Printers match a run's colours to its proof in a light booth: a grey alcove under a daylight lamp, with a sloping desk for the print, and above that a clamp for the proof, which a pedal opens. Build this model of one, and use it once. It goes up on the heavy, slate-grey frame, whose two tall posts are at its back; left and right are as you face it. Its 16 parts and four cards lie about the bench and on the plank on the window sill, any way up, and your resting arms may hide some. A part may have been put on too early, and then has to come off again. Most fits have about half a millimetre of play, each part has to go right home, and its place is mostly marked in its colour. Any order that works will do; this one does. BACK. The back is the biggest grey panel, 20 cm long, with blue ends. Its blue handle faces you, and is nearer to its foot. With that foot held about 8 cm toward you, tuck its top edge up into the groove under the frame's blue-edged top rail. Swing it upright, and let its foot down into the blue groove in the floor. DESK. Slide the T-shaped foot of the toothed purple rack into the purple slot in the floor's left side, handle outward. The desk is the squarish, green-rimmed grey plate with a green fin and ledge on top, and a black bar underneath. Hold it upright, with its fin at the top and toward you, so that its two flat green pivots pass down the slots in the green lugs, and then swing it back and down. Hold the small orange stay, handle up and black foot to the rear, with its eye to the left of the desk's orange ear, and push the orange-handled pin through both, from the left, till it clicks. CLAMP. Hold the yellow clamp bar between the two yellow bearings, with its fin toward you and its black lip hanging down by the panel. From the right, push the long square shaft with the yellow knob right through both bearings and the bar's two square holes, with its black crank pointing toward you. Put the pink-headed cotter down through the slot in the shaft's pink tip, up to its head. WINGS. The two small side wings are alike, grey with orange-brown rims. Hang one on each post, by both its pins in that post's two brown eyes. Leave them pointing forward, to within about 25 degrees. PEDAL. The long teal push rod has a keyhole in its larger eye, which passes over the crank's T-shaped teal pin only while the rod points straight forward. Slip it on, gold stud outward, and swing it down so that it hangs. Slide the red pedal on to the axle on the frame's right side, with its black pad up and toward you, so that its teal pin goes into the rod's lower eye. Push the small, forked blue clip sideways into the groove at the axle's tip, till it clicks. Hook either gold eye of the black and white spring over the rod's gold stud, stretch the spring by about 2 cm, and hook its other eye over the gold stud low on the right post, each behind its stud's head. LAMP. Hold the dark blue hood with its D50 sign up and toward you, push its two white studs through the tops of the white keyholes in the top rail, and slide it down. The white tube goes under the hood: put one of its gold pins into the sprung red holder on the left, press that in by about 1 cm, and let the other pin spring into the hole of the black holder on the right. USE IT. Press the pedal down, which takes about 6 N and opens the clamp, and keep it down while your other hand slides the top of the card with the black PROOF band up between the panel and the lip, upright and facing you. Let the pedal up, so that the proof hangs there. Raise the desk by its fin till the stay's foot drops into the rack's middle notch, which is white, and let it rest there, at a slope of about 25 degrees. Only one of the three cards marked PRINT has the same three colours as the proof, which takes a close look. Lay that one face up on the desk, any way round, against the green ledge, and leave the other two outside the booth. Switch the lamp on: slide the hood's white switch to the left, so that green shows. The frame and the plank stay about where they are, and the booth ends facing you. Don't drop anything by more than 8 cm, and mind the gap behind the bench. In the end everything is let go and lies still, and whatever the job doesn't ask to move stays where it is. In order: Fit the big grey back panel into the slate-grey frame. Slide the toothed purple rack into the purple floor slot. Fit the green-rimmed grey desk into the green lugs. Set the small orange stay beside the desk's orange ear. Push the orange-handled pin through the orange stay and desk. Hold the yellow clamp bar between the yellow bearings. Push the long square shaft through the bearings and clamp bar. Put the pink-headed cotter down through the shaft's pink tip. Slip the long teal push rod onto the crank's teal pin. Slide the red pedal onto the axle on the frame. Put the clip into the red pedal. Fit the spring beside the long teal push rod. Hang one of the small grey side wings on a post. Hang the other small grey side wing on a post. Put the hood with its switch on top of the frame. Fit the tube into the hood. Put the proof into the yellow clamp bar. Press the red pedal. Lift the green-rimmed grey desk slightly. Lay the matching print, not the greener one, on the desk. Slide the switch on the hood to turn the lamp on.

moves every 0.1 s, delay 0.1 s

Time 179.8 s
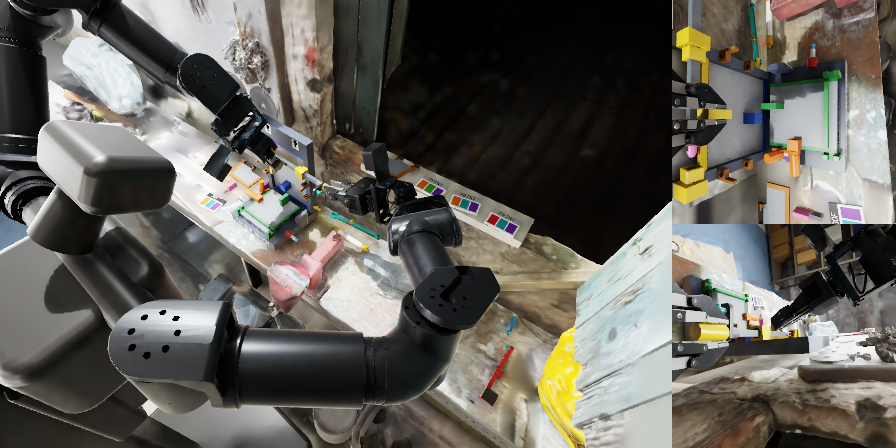C551 R497657408425533558564512576018e530613295 L461661433527592530425501566010e380558415

R498500501
R497500501
R497500502
R497500501
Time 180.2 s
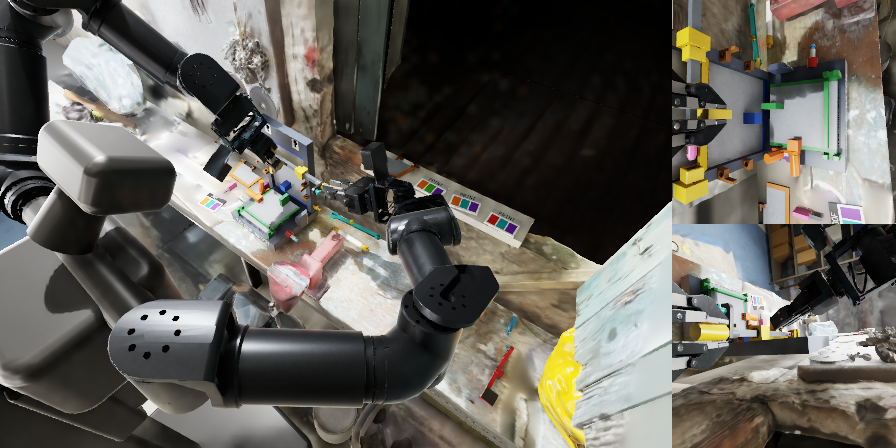C551 R497657409425533558564512576018e530613296 L461661433527592530425501566010e380558415

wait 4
R498500501
R498500501
R498500502
R498500502
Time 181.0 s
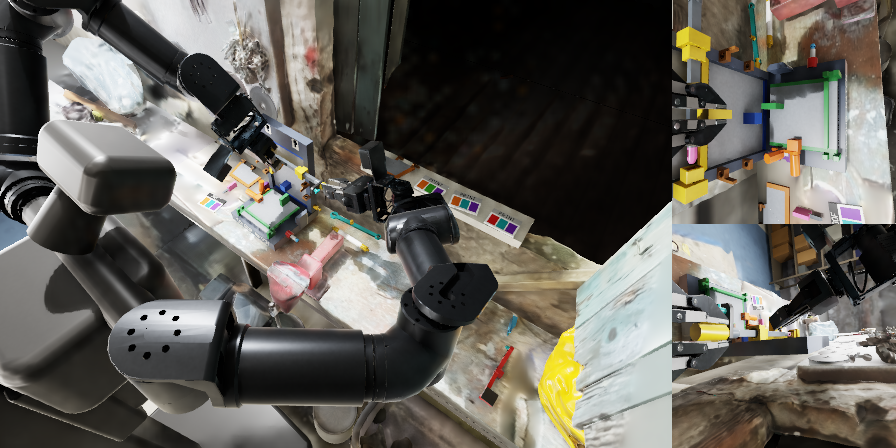C551 R496657409425534558564512576018e530613296 L461661433527592530425501566010e380558415

R497500502
R498500501
R498500501
R498500501
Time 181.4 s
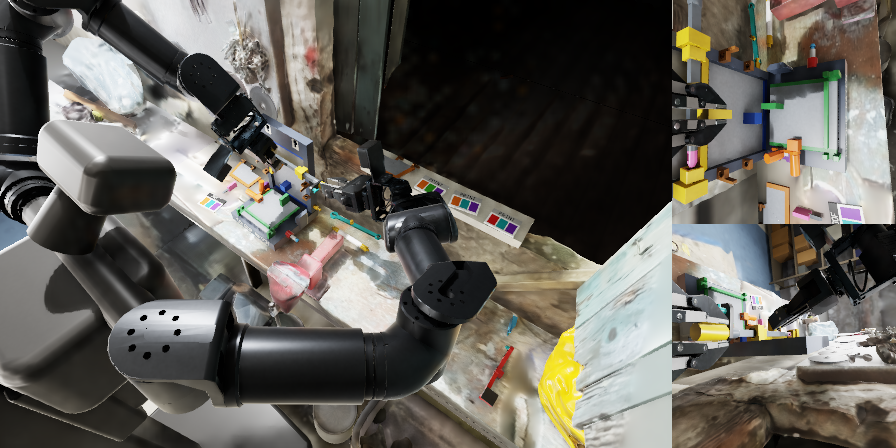C551 R495657410425534557564512576018e530613297 L461661433527592530425501566010e380558415

R498500501
R498500501
R497500502
R498500502
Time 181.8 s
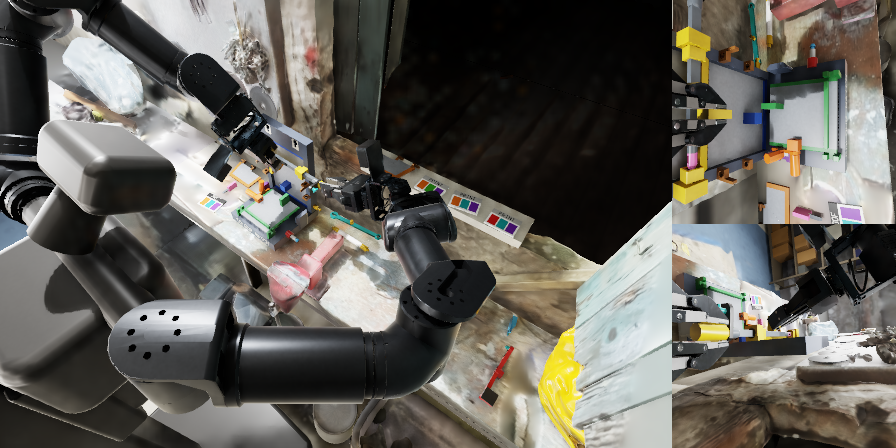C551 R495657410425534558564512576018e530613297 L461661433527592530425501566010e380558415

R498500501
R498500501
R498500501
R498500501
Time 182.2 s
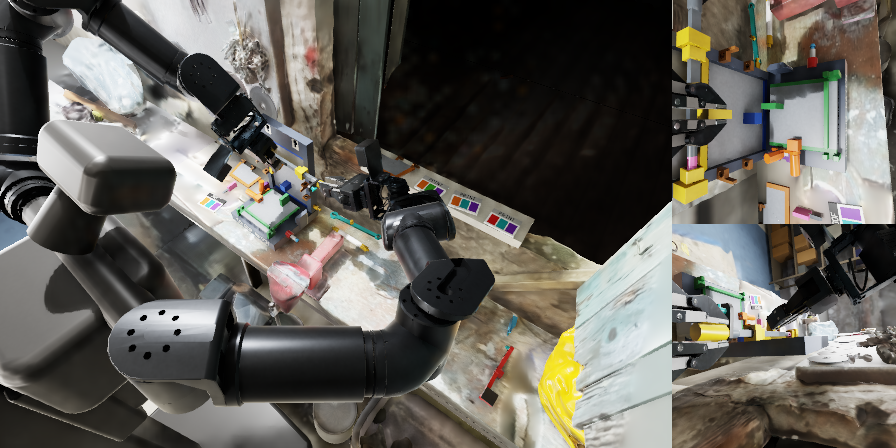C551 R494657411425534558564512576018e530613298 L461661433527592530425501566010e380558415

R498500501
R497500502
R497500502
R498500501
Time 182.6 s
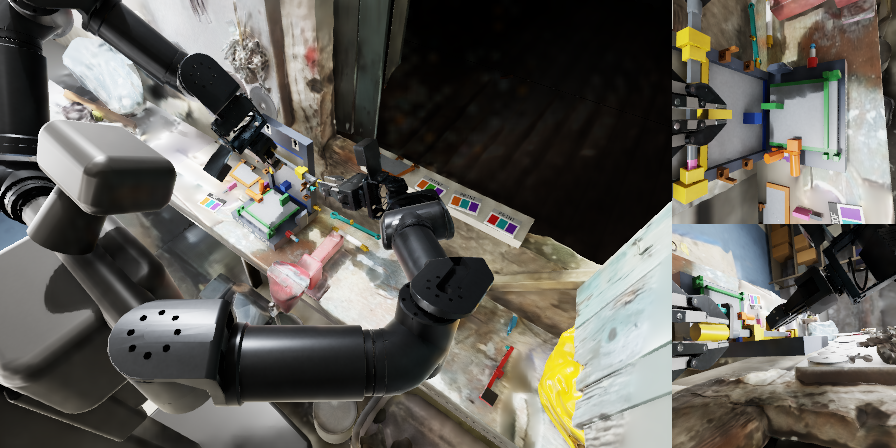C551 R493657411425534558564512576018e530613299 L461661433527592530425501566010e380558415

R498500501
R497500502
R498500501
hold
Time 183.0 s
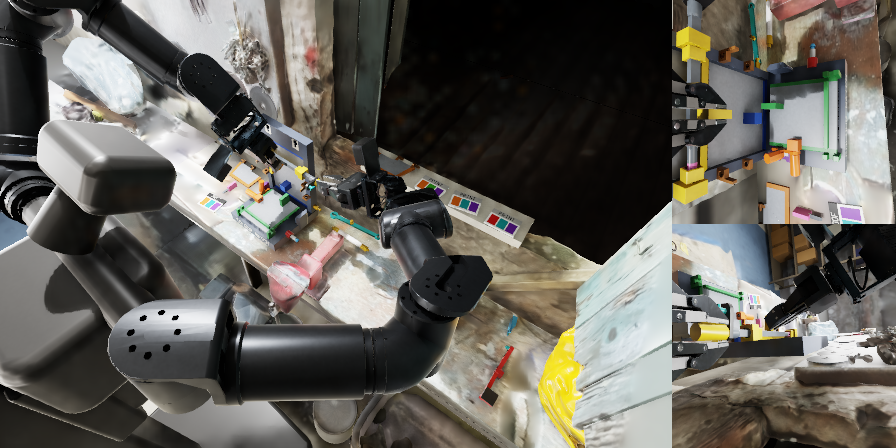C551 R493657412425534558564512576018e529613299 L461661433527592530425501566010e380558415

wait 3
L500500500500499500514
L500500500500499500514
L500500500501500500512
L498501501
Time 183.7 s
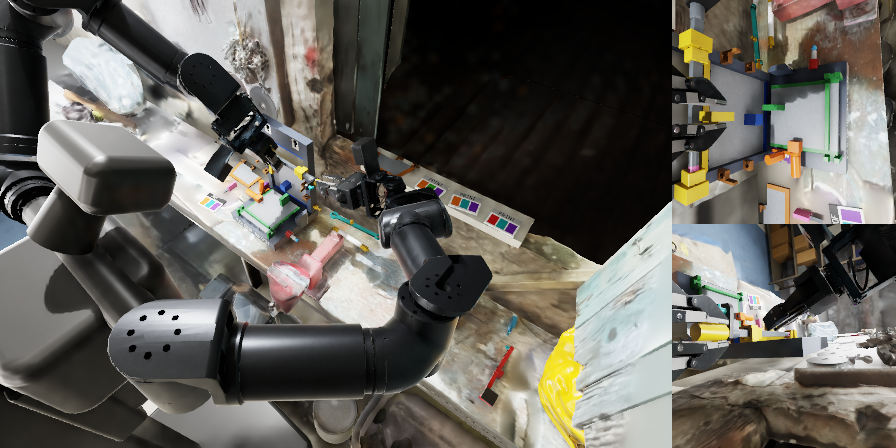C551 R492657412425534557564512576018e529613299 L461661433527591530424501566020e380558415

L498501501
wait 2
L497492498
L495485495
L494474492
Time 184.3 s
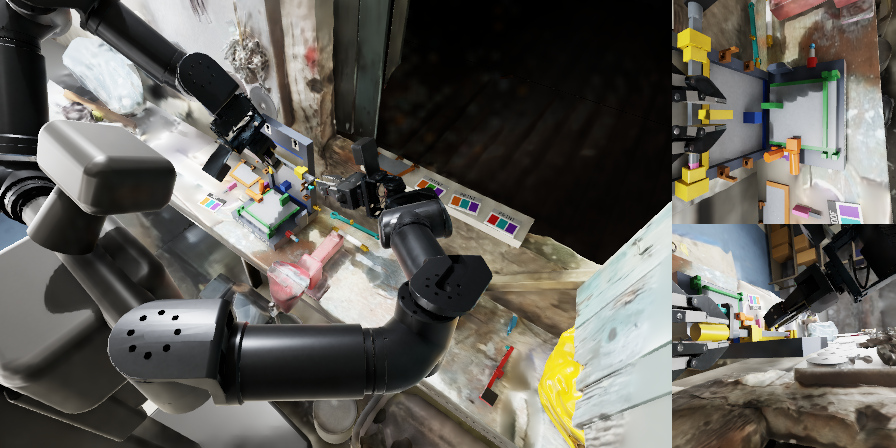C551 R492657412425534557564512576018e529613299 L460660432526592530424500566022e379557414

L493468490
L497478494
L500491498
hold
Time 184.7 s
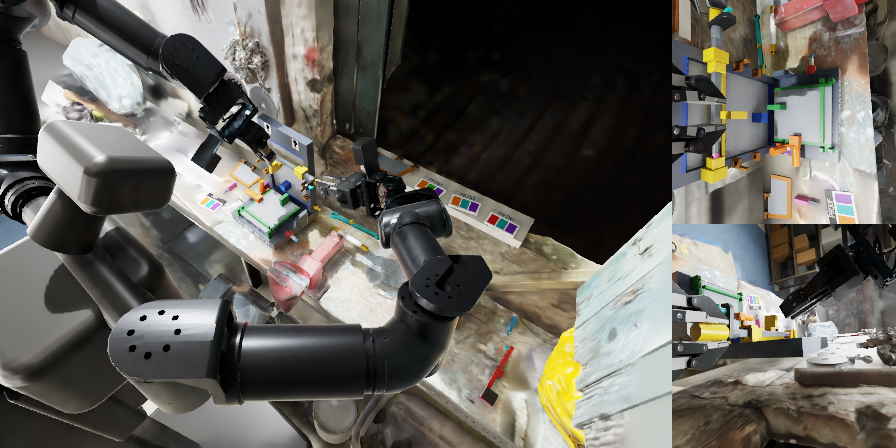C551 R492657412425534557564512576018e529613299 L458651429527591530425500566022e374553411

hold
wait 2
R500500500501500499490
hold
hold
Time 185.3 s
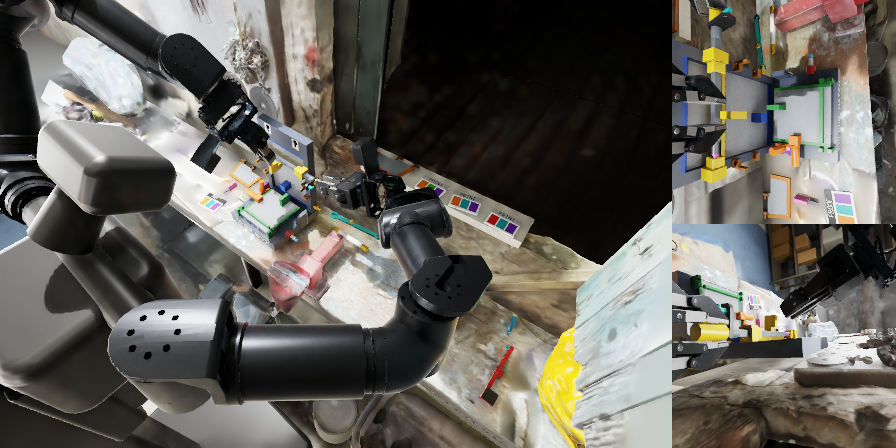C551 R492657412425534557564511576018e529613299 L458651429527591530425500566022e373553411

R499500501
R497500502
R496500503
R496500503
R497500503
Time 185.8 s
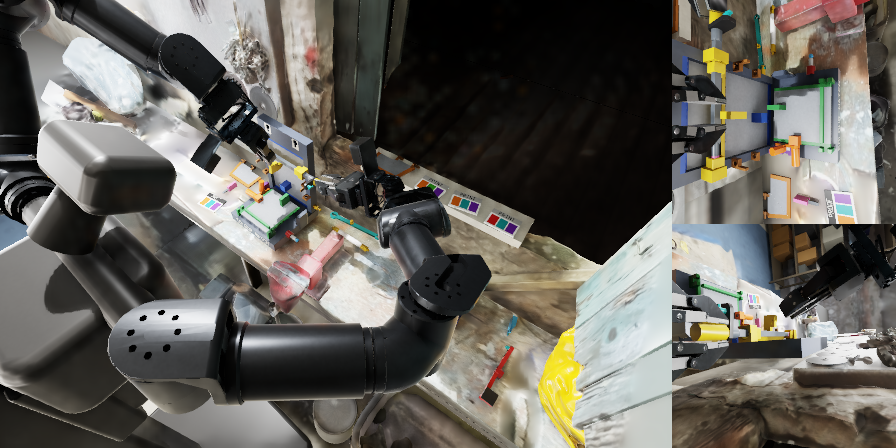C551 R492657413426534558564511576018e529613299 L458651429527591530425500566022e373553411

R497500503
R495500504
R494500504
R495500504
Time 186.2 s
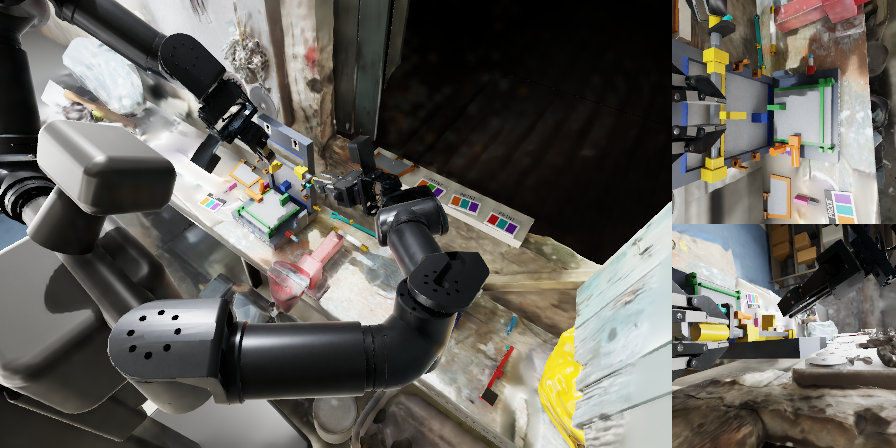C551 R490657414426534558564510576018e529613301 L458651429527591530425500566022e373553411

R495500504
R495500504
R496500503
R497500502
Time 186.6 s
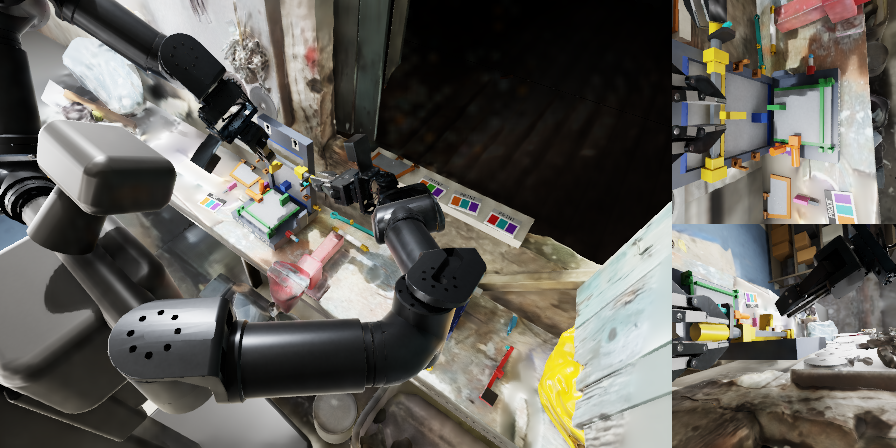C551 R489657415426534558564510576018e529613302 L458651429527591530425500566022e373553411

R497500502
R497500503
R497500502
R497500502
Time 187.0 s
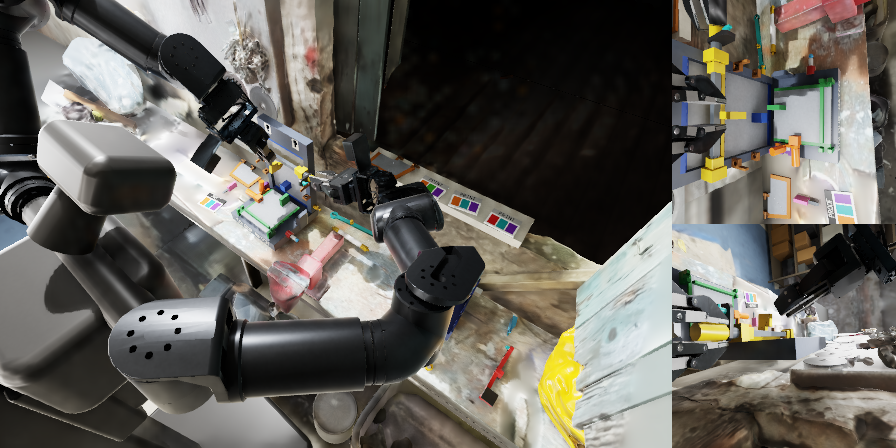C551 R488657416426534558564511576018e529613302 L458651429527591530425500566022e373553411

R497500502
R497500502
R497500502
R497500502
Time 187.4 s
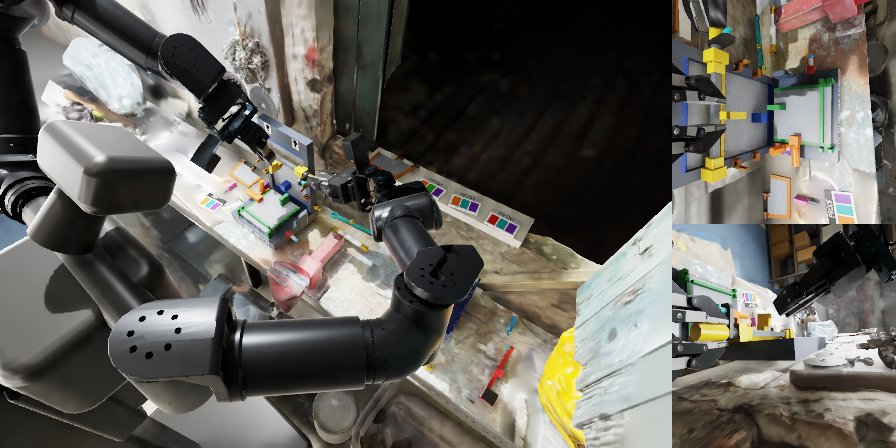C551 R487657416426534558564510576018e529613303 L458651429527591530425500566022e373553411

R496500502
R496500502
R497500502
R497500502
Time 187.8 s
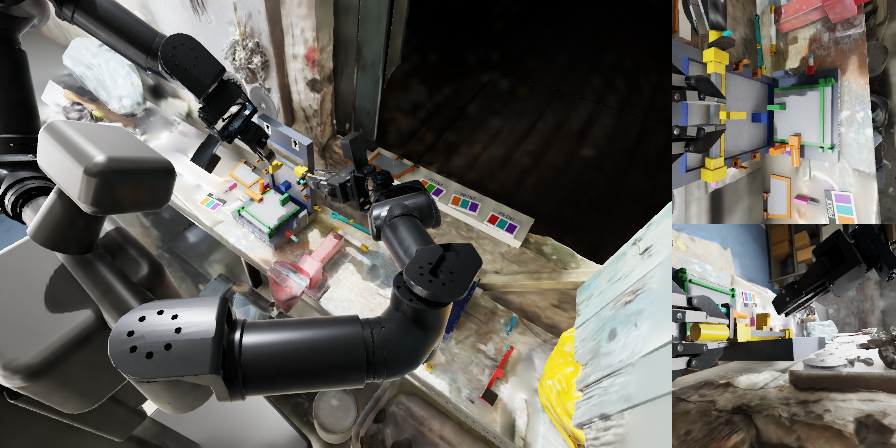C551 R487657417426534558564510576018e529613304 L458651429527591530425500566022e373553411

R497500502
R497500502
R497500502
R497500501
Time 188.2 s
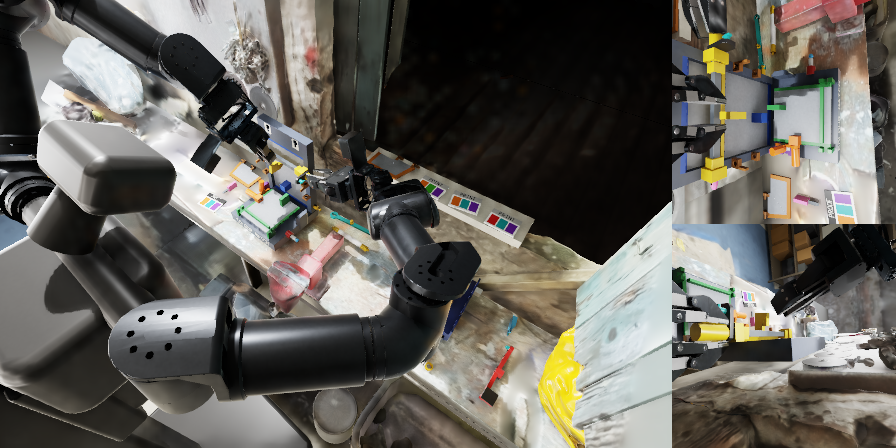C551 R486657417426534558564510576018e528613304 L458651429527591530425500566022e373553411

R498500501
hold
R498500501
R498500501
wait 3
R498500501500499500514
R498500501500499500514
R499500501500500500512
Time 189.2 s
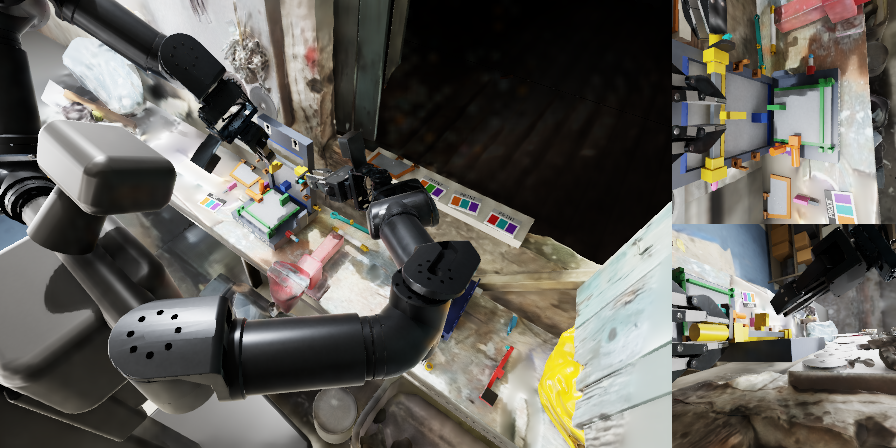C551 R485657418425534557563511577023e528614305 L458651429527591530425500566022e373553411

hold
hold
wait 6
R509496493e502498493
R526489480e505493478
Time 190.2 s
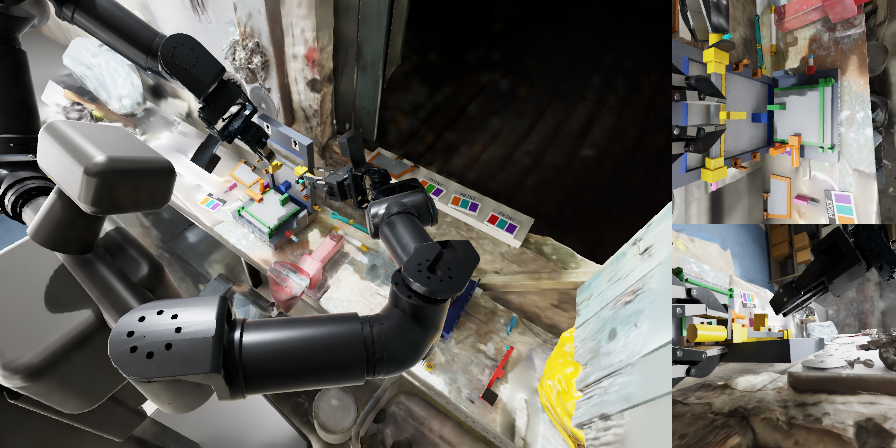C551 R486657417425533557563511577030e528613304 L458651429527591530425500566022e373553411

R531486476e505492474
R519491487e503494484
R504497497
R498499500
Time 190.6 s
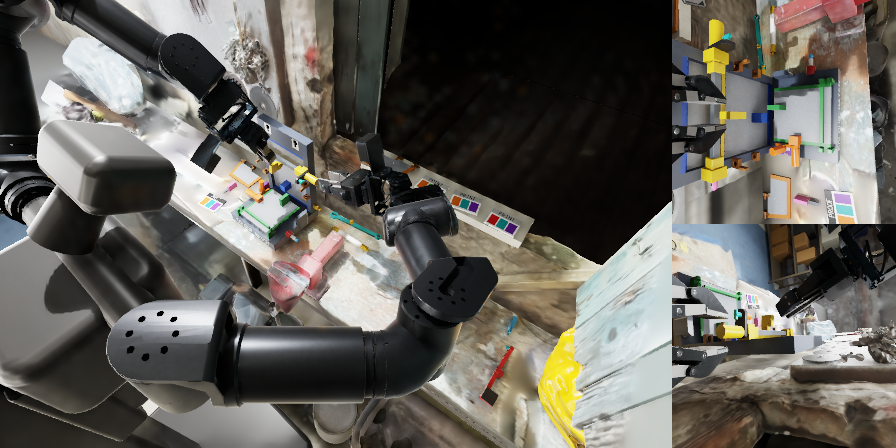C551 R495654411426534558564511576030e530612297 L458651429527591530425500566022e373553411

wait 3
L489482509
L478465517
L487471517
L497488508
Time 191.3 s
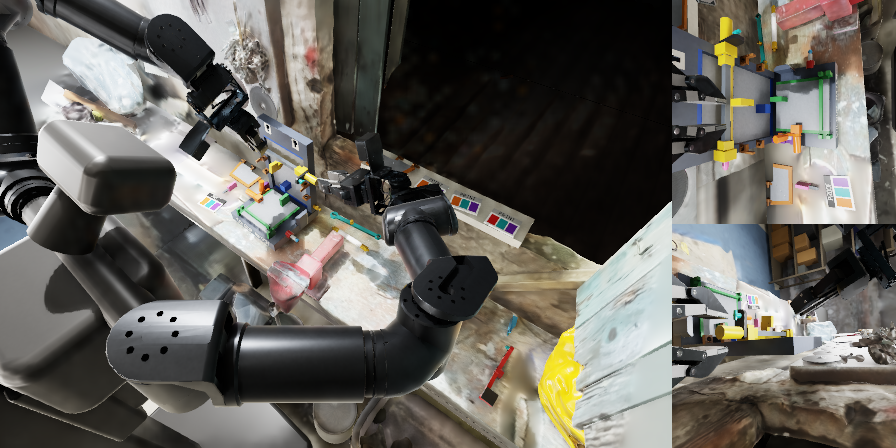C551 R494653411425534558564511576030e530611298 L453644432527592530425500566022e367552410

hold
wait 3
L491511505498499501500e496505506
L467538514494499504500e484520519
L438573514487500507500e470539532
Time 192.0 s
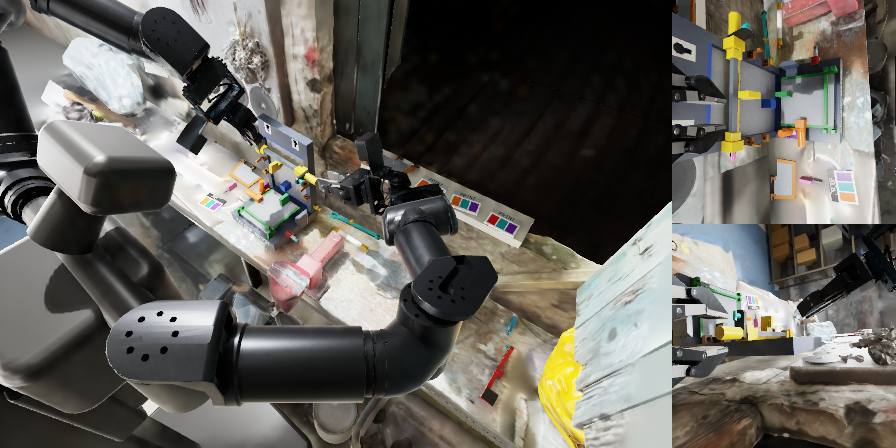C551 R494653411425534558564511576030e530611298 L450645435526592530425500566022e363554412

L420596502482500509500e462551535
L422592486481500509500e464551528
L444564479486500507500e475536516
L475529487493500503500e489516506
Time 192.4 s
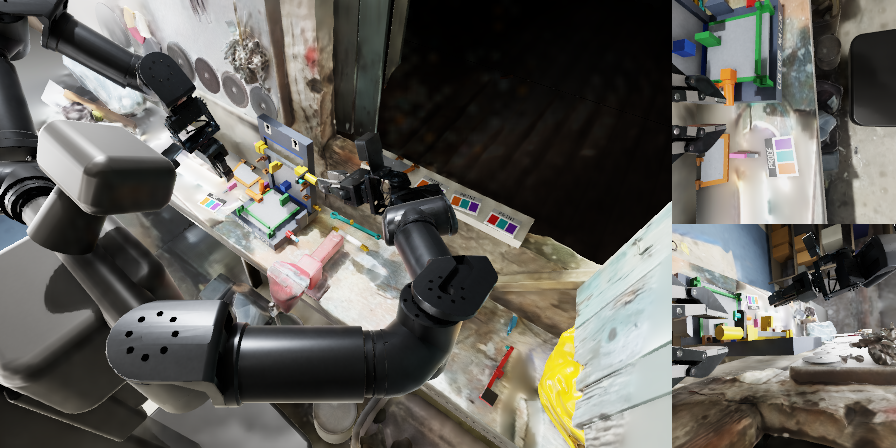C551 R494653411425534558564511576030e530611298 L422677436516598510425506566022e350569422

L495507494
hold
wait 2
L502502502e501504502
L507506510500501500500e503512507
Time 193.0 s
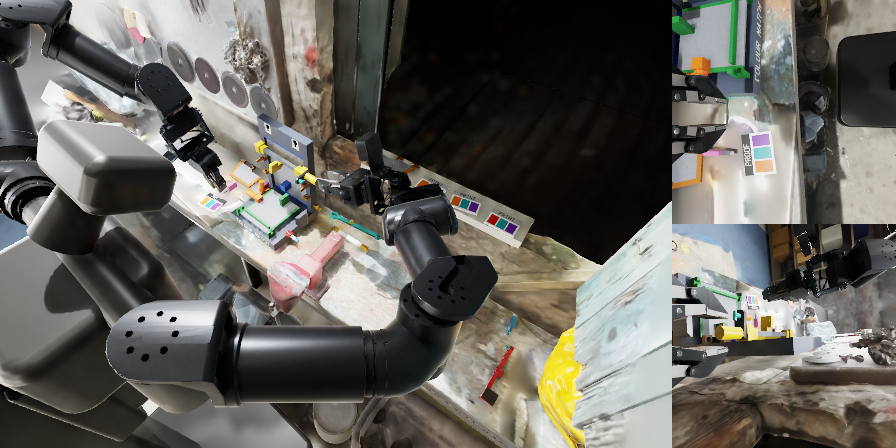C551 R494653411425534557564511576030e530611298 L418681434515599506425507566022e348574424

L511511522502501500500e504523513
L512517531502501500500e504533515
L508521536502499500500e503539515
L501523540502496501500e500540513
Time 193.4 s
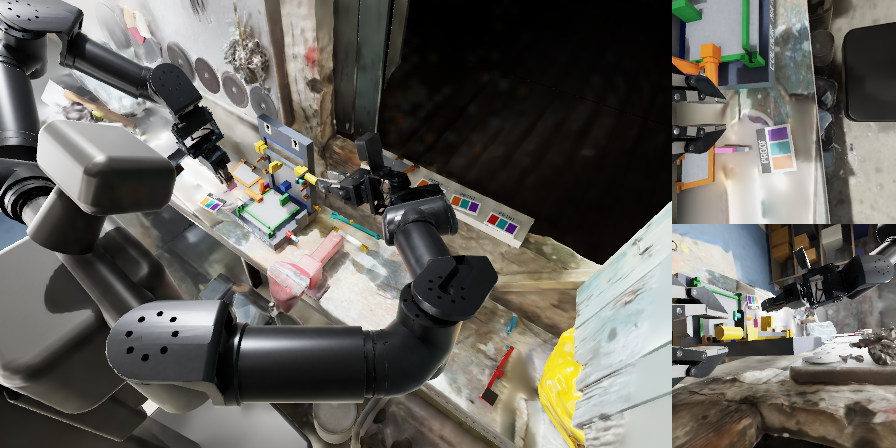C551 R494653411425534557564511576030e530611298 L422686444515599509427505568022e349582428

L493523538502495502500e498537509
L489520532502494503500e497530506
L490514519501496502500e497519503
L495507507e499508501
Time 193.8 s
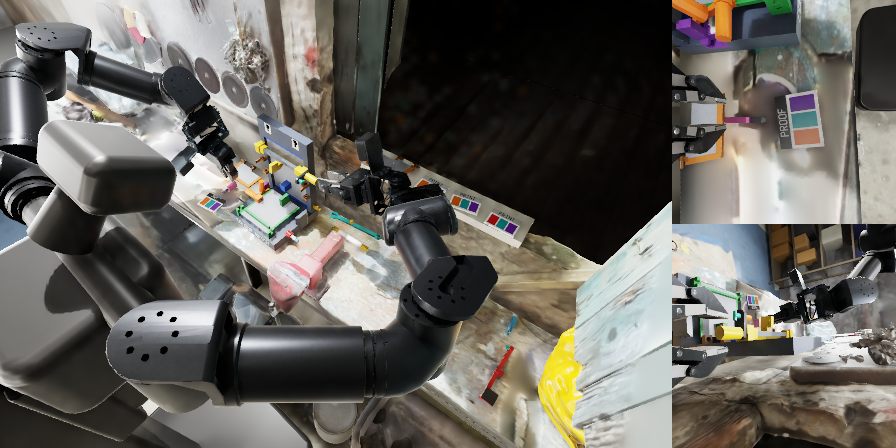C551 R494653411425534557564511576030e530611298 L419693457511599513423500563022e349595432

L499502502
hold
hold
hold
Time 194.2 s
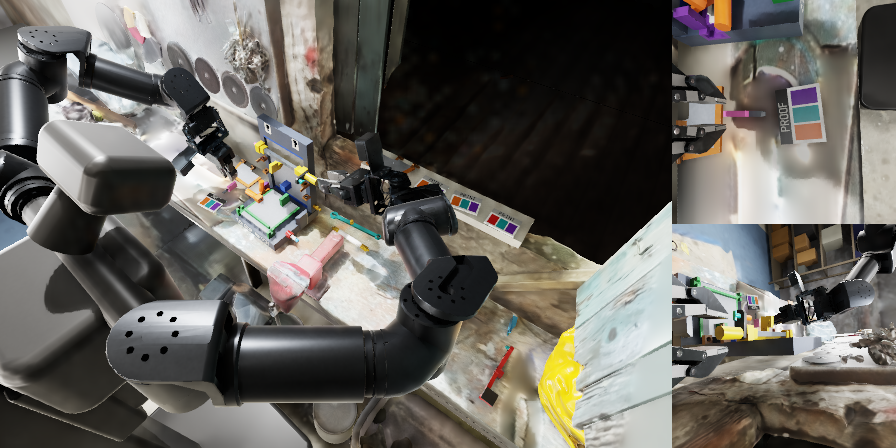C551 R494653411425534557564511576030e530611298 L419694459511599513422500563022e348596432

hold
L501504500
L501507500
L500509501
L500509501
L500508501
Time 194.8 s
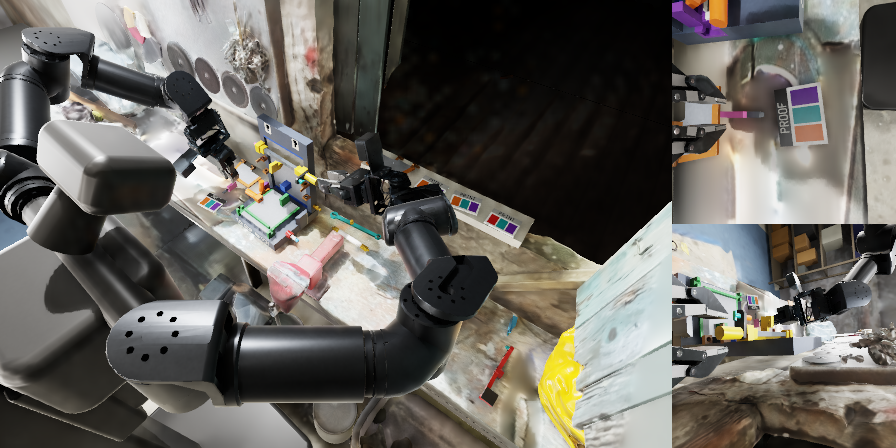C551 R494653411425534557564511576030e530611298 L419697459511599513422500563022e349597432

L500507501
L500505501
L500505500499499500500
L500505501
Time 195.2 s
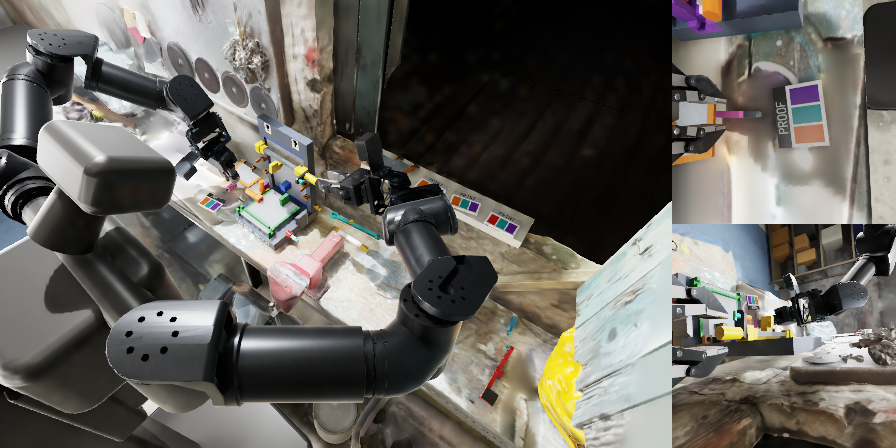C551 R494653411425534557564511576030e530611298 L419699459511599513422500563022e350598433

L500505501
L500504500
L500504500
L500504501
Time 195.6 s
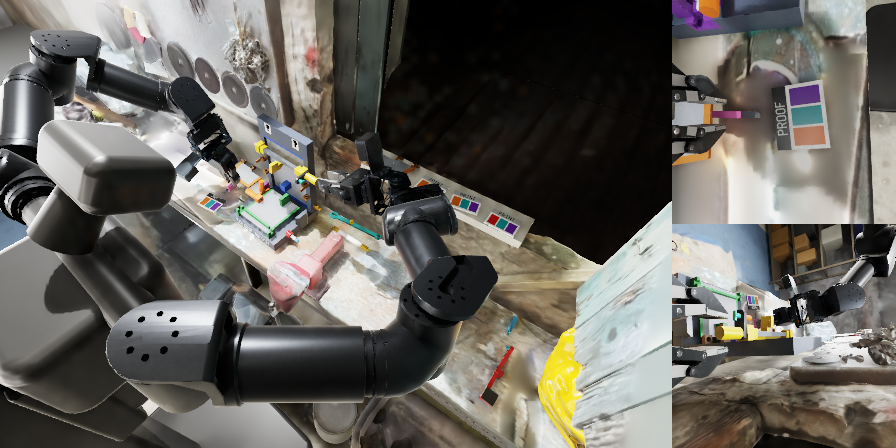C551 R494653411425534557564511576030e530611298 L419701459511599512422501562022e351598433

L500505501
L500505501
L500505500
L500504500
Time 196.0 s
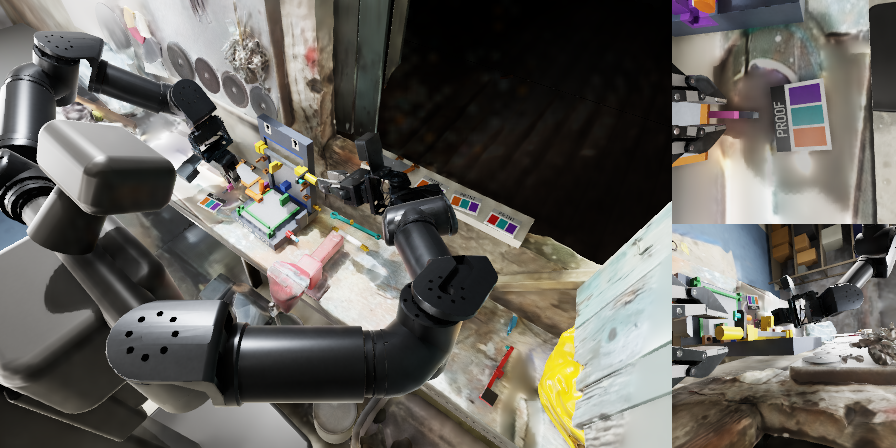C551 R494653411425534557564511576030e530611298 L420702460511599512422501562022e352599433

L500503500
L500503501
L500503501
L500503501500500501477
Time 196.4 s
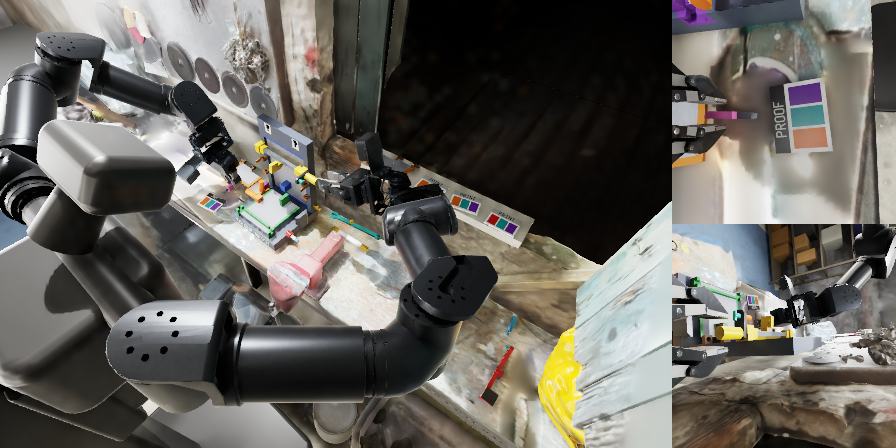C551 R494653411425534557564511576030e530611298 L420703460511599512422501562022e352599433

L500502501500500500477
L500502500500500500487
L499502500500500500494
L499501500500500500494
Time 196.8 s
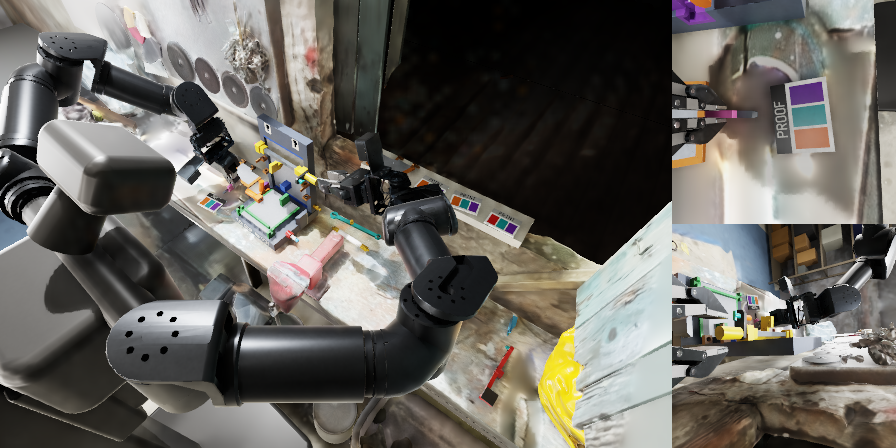C551 R494653411425534557564511576030e530611298 L420704460511599512422501562007e353599433

L499501500500500500493
L499502499
L499502499
hold
L499501500
L499501500
L499502499
L499492500
L500483500
L502466501
L502455501
L503468503
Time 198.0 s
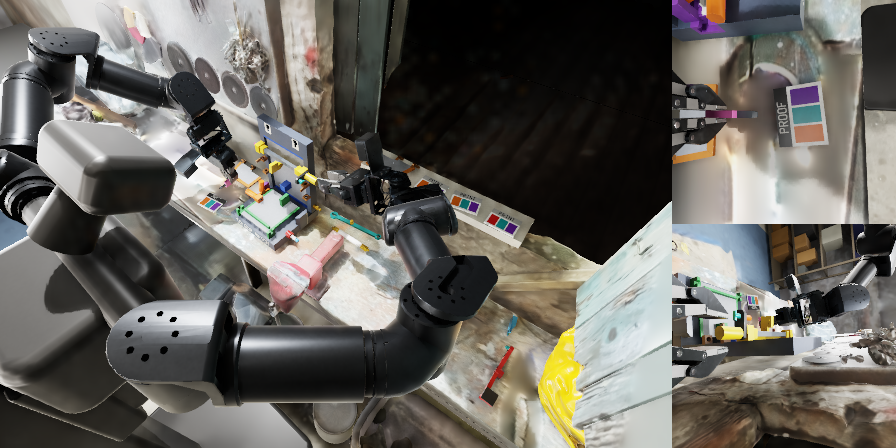C551 R494653411425534557564511576030e530611298 L419696459509599512422500562007e351597433

L503488502
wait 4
L499500502e499500500
L498502505504500500493e496502499
L496504510509501500493e492504498
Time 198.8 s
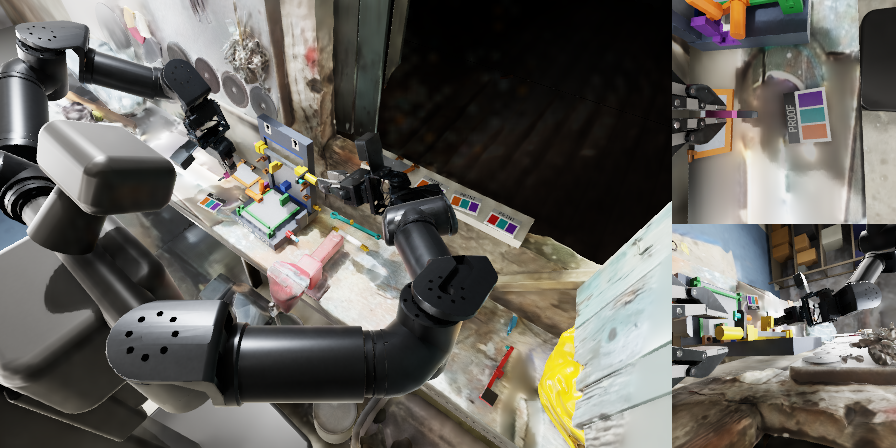C551 R494653411425534557564511576030e530611298 L420690461511598514422500562007e349595432

L497506511513502499493e487507497
L498504513517503498493e484509496
L502500510519503496493e481511495
L508493508520504493493e480512494
